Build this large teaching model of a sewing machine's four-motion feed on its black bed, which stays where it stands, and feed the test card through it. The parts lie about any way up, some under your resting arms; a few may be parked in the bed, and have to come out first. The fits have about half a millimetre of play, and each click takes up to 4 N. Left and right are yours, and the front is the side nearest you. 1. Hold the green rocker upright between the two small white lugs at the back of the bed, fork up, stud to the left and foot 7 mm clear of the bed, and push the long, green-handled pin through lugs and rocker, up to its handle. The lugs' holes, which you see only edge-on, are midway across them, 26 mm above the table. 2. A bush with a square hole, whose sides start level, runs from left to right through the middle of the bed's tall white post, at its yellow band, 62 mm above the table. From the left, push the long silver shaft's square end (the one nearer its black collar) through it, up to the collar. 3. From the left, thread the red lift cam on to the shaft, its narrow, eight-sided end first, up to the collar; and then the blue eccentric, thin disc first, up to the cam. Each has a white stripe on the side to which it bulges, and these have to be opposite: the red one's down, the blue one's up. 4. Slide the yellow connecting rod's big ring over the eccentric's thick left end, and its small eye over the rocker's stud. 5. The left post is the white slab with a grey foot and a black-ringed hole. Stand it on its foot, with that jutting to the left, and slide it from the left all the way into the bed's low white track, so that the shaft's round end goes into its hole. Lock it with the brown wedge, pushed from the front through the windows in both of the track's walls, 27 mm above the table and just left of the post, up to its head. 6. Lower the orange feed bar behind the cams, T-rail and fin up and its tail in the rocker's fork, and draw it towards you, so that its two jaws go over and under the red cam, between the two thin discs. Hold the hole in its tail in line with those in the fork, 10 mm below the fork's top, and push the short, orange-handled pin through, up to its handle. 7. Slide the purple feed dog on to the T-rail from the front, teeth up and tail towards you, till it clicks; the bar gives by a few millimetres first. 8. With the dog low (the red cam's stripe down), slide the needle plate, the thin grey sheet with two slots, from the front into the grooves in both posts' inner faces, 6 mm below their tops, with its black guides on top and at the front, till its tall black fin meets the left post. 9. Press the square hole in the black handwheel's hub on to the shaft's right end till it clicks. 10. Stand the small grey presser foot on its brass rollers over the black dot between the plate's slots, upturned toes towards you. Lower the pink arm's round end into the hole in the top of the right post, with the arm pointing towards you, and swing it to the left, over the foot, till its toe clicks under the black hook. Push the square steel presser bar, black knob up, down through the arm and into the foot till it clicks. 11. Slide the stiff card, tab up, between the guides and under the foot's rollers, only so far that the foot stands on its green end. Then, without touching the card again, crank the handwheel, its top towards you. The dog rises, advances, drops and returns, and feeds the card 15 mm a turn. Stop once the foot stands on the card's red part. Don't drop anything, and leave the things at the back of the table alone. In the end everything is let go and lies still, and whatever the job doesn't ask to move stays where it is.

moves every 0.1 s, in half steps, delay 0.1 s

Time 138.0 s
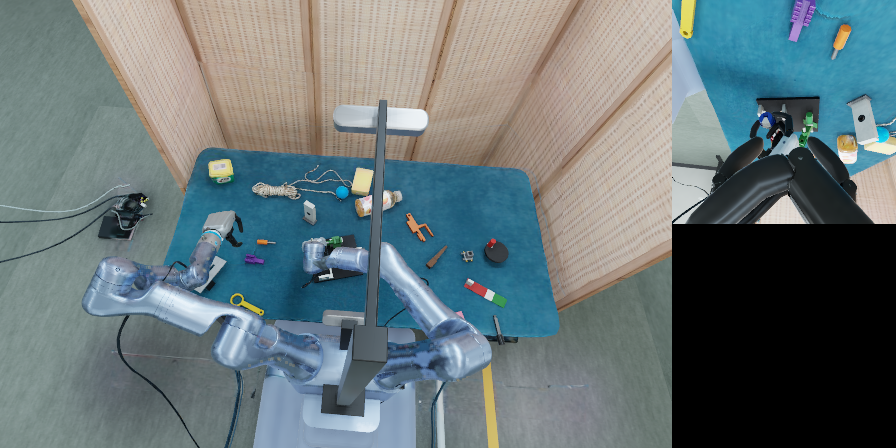C562 R481807372462576448486551585032e532711336 L425770384561579503496499600038e395675309

R506500504 L434488497587500515500e474686394
L461504487559500510500e499638438
L477512492535500507500
L486506501523500506500
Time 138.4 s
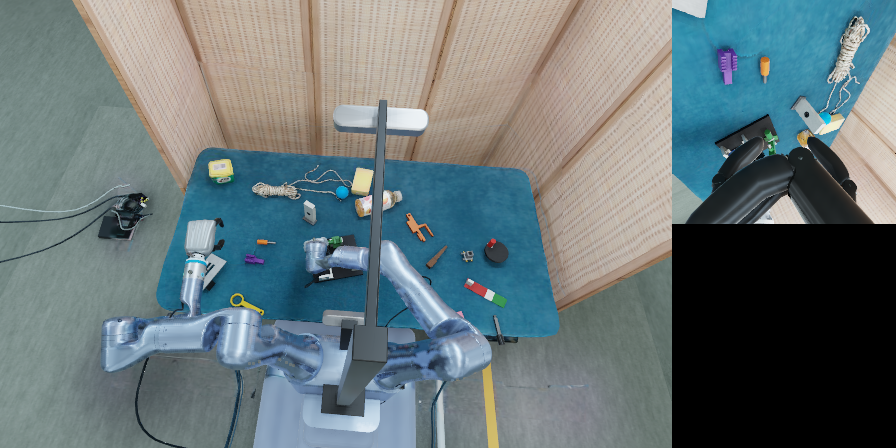C562 R482807372462576448486551585032e533711337 L413768385553573543499450587038e389705292

L490506501514498503500
L496502500506500502500
hold
hold
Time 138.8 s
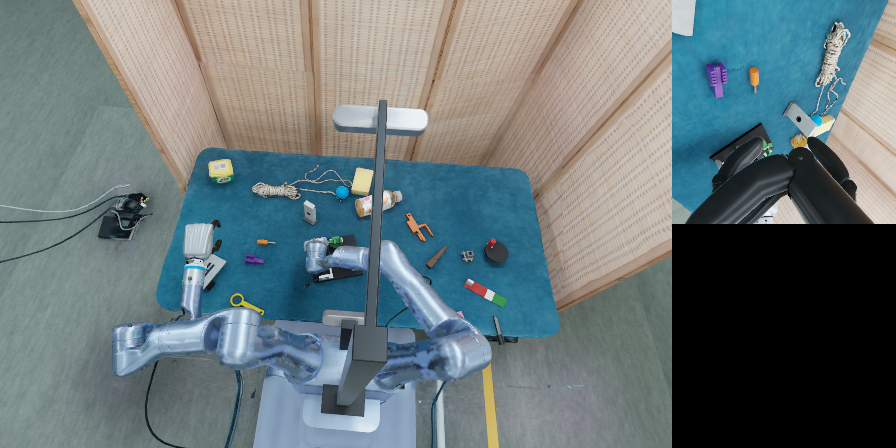C562 R482807372462576448486551585032e534711337 L411769385551570549500443582038e390712291

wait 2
R506500502
R510500503500502502490
R510500505
R506500504
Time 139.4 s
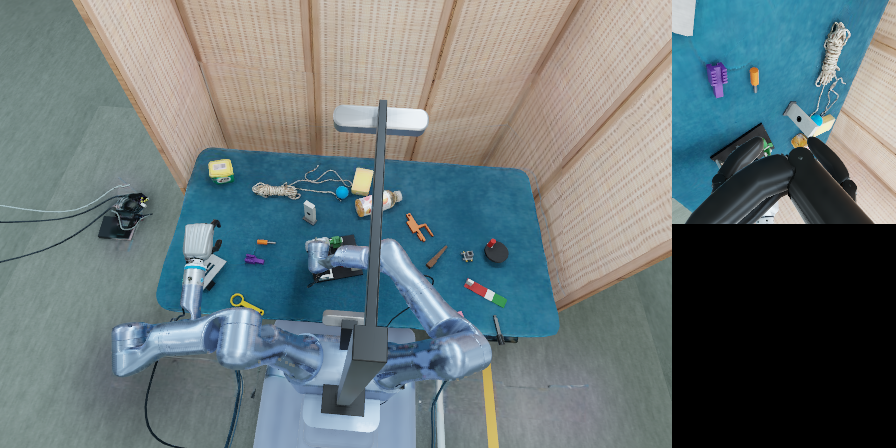C562 R484807372461576448486551585032e535711338 L411769385551570549500443582038e390712291

R504500502
hold
R504500502
R504500500
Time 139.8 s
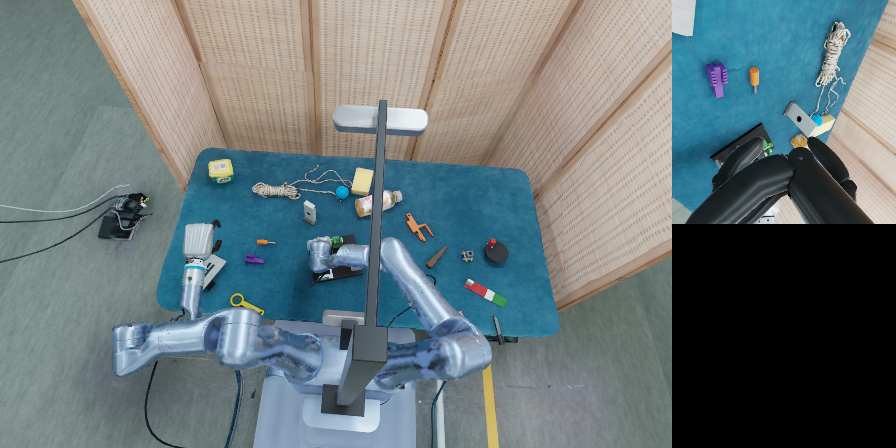C562 R485807373461576448486551585032e536710339 L411769385551570549500443582038e390712291

R504500502e498486502
R504500502e498486502
R506498502
R510498501
